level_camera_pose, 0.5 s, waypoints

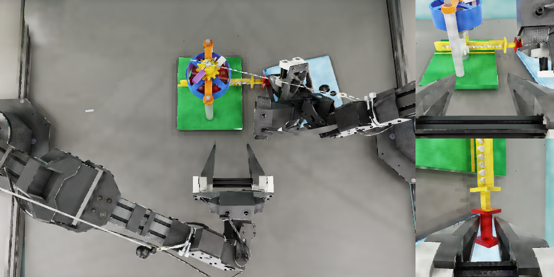R 117 765 277, -44 64 63, 0 -70 71, 13. L 29 718 120, 0 16 99, 100 2 0, 60. Camera 805, -3 98 20, 100 3 0
R529691319456564563500430571013 L507680280500516599600502500060

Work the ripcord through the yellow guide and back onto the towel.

R563692320458565563498429571000 L507679280500516599600502500061
